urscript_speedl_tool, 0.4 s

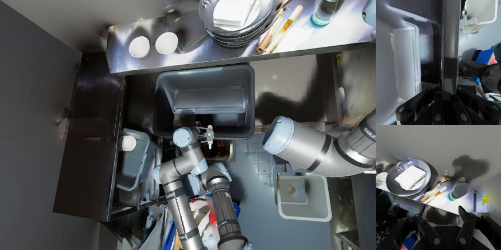R 240 485 461, -14 87 48, 96 1 27, 87. L -228 990 186, 2 98 22, -5 22 -97, 10. Camera 1206, -29 93 22, 96 29 0

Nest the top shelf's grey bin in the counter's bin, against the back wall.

speedl(in_tool([0.000, 0.000, 0.000, 0.00, 0.00, 0.00]), a=5) # right
rq_move(0) # right
speedl(in_tool([0.001, -0.141, 0.030, 0.00, 0.00, 0.00]), a=5) # left
rq_move(255) # left
